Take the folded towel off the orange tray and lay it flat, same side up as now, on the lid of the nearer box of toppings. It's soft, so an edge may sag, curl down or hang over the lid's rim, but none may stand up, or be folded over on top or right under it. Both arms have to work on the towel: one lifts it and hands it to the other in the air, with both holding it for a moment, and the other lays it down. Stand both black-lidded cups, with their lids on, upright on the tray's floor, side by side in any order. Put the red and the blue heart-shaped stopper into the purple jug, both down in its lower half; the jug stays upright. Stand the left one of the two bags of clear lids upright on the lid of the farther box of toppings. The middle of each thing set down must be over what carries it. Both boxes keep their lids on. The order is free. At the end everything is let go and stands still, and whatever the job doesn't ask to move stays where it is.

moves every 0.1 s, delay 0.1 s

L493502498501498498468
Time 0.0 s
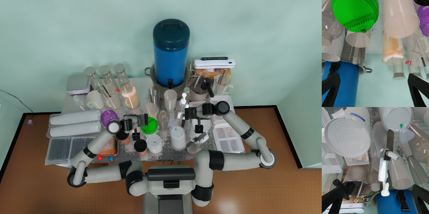C561 R549741370498595531400498499089e613706299 L463743367499583555400502495089e402721283

L486505496501497496467
L475509494502495493480
L469512492502493492500
L468512491502493491500
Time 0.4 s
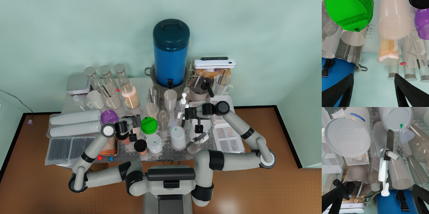C561 R549741370498595531400498499089e613706299 L456744366501582557401509489054e402729277

L469512491503493491500
L468511492503493490500
L466511491503493489500
L477506494502495492500
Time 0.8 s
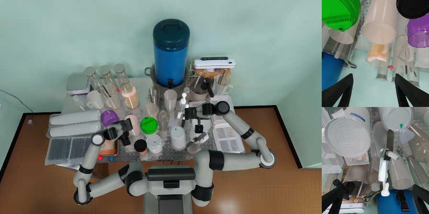C561 R549741370498595531400498499089e613706299 L443749362505579561404520481055e405743265

L476507494502494493500
L472508493503494492500
L463510492503491489500
L476507494502494492500
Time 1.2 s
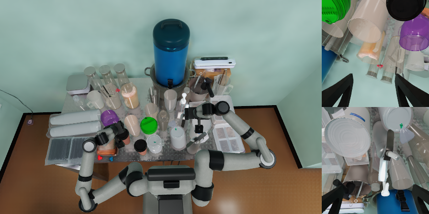C561 R549741370498595531400498499089e613706299 L432752360507576565409531474055e409751257

L478509494502495493500e512520493
L473510493503495492500e514524495
L463509492504492490500
L475503495503494493500
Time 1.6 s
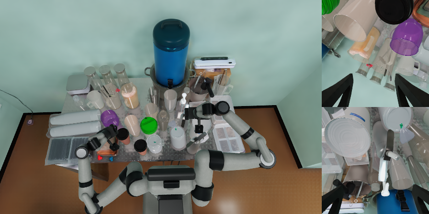C561 R549741370498595531400498499089e613706299 L424757357510574566414540469055e414758253

L480507495502495493500
L476513493502494491500
L468516490503492489500e517522499
L471518489503492489500e518523501
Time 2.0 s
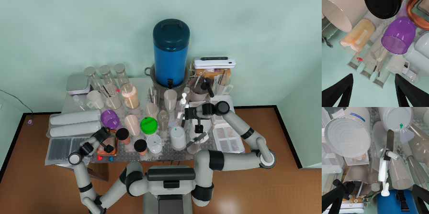C561 R549741370498595531400498499089e613706299 L411761354512570571423551462055e419764251

L472519489502492490500
L475519490502493490500
L480523490502494489500
L482526488502493489500
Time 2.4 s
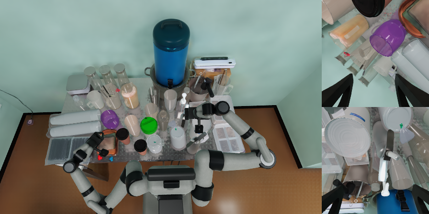C561 R549741370498595531400498499089e613706299 L401769350514566573435562456055e425771251

L483525488501493490500
L487526488501494490500
L489529488501495490500
L490531487501494489500
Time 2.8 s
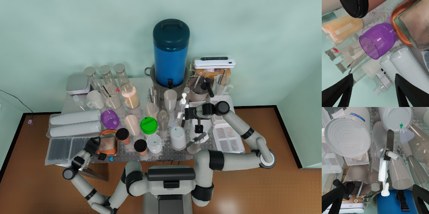C561 R549741370498595531400498499089e613706299 L395780345516564575448570452055e430775251

L491532487500494490500
L494531488500495490500
L494532488500495490500
L496521491501497493500
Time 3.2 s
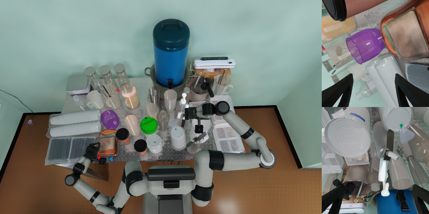C561 R549741370498595531400498499089e613706299 L392792340519562576460576448055e435779251

L496521492501497493500e504501495
L496522492501496493500e503500494
L495526489499496493500
L495520491500496494500
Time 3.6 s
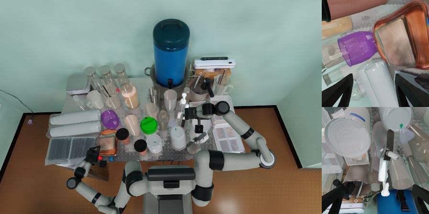C561 R549741370498595531400498499089e613706299 L391803337522560577471580447055e437781251

L497515493500497495500
L498510496501498496500e499498494
L498509496501498497500e497496492
L497510495499498497500
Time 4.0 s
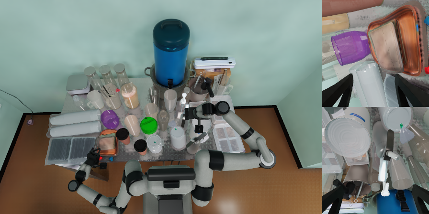C561 R549741370498595531400498499089e613706299 L390808335523558578477582447055e438782251

L497507496499498497500
L496506497500498498500
L496506497500498498500
L497507496500498497500e497496494
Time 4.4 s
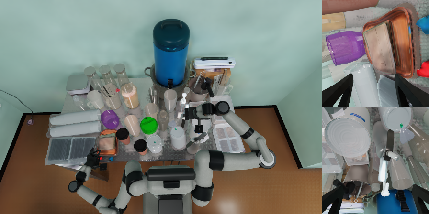C561 R549741370498595531400498499089e613706299 L389812333523558578481581445055e438781250

L499503498e496495492
L497502498
L497500499
L498500500
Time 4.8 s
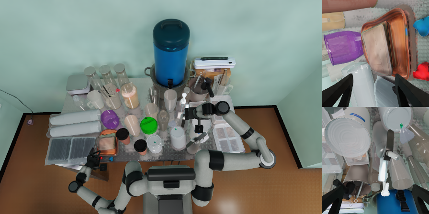C561 R549741370498595531400498499089e613706299 L389814333524558578483582445055e437780248

hold
hold
hold
hold
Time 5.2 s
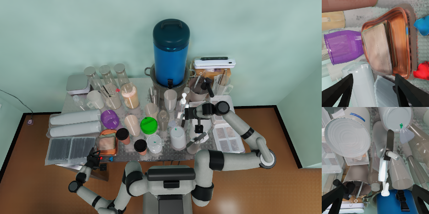C561 R549741370498595531400498499089e613706299 L389814333524557578483582445055e437780248

hold
L500503503
L501507506
L503515514
L504519521501498500500
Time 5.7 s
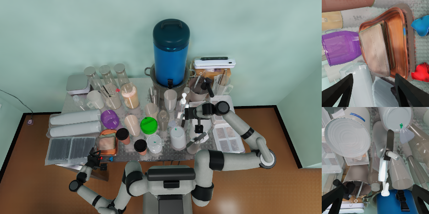C561 R549741370498595531400498499089e613706299 L389816334524559578483581444055e437780250

L507523525e502506511
L505522525e497502507
L503513513
L502508512
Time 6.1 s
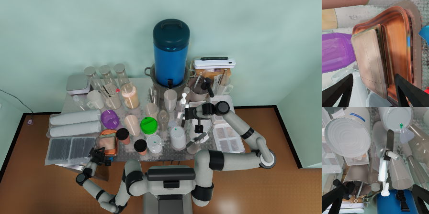C561 R549741370498595531400498499089e613706299 L392826342524558578484581444055e437783255

L500509515
L502509512
L502507510
L501507510e497499502
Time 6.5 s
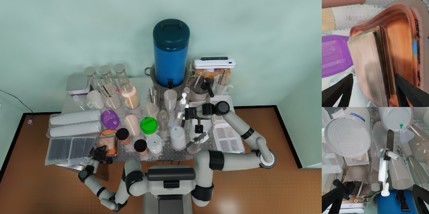C561 R549741370498595531400498499089e613706299 L393830347523558578484581444055e437783257

L502507510e496499502
L501504506
L499504504
L500503506
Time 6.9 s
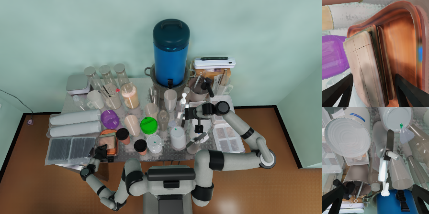C561 R549741370498595531400498499089e613706299 L393832349523558578484582445055e436783258

L500503506
L499504503500499500492
L498505499500499500492
L499504498501499500492
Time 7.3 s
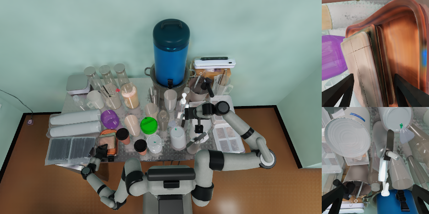C561 R549741370498595531400498499089e613706299 L393834351522558579484582445050e436783259

L499503499500500500485
L499501500500500500485
L500501500500500499485
L500501499500500499485
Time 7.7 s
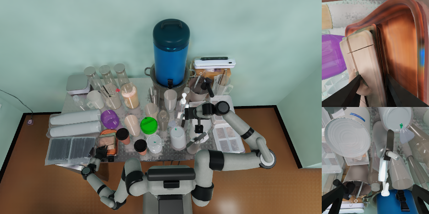C561 R549741370498595531400498499089e613706299 L393834351522557579484582445031e435783259

L500501500499500500485
L501501500499500500485
L501500500500500500492
L501500500500500500492
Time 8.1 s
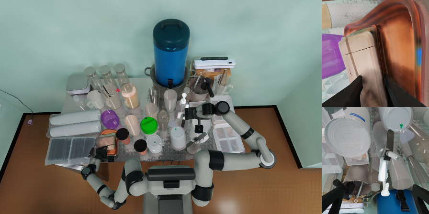C561 R549741370498595531400498499089e613706299 L393835350522557579485582445027e435783259

L500499501500500500492
hold
hold
hold
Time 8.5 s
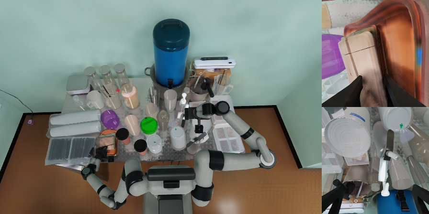C561 R549741370498595531400498499089e613706299 L393835350522557579484582445027e435783259

hold
L498490500
L497480502
L494461504
L494448505
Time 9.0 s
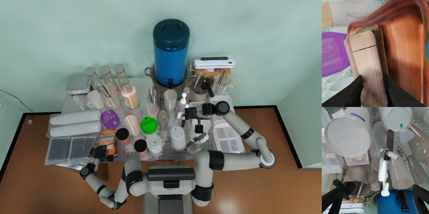C561 R549741370498595531400498499089e613706299 L392830351522558578485581443027e435783259

L495442505
L498444504
L496445504
L495444505
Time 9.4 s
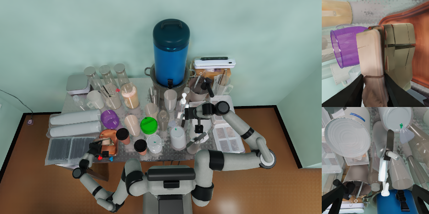C561 R549741370498595531400498499089e613706299 L390810353522557579485582445027e433781257

L496444505
L497445505
L502448507499502501490
L507449510498503502490
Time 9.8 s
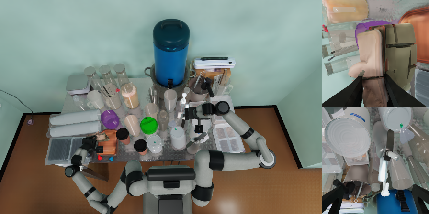C561 R549741370498595531400498499089e613706299 L387785354522557579485582444027e426773253

L515452513496505502490
L519454515495506502490e484486513
L526458519494508503490e483486517
L530456522495508504490
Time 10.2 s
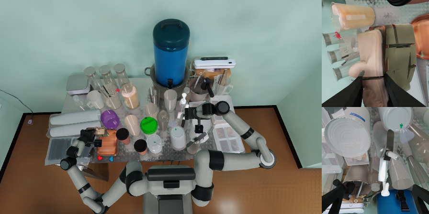C561 R549741370498595531400498499089e613706299 L393767359526564573480577439027e419766255

L535457524493509505490
L538460525492510506490
L540465525491510506490
L542468525491510507490e476456526
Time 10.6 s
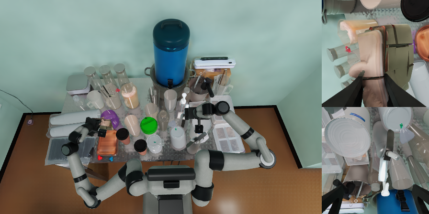C561 R549741370498595531400498499089e613706299 L405752368529573562468568434027e410757263

L539477522491508507490e480456524
L535482520492507507490
L530487516492506505490
L530488516492505506490
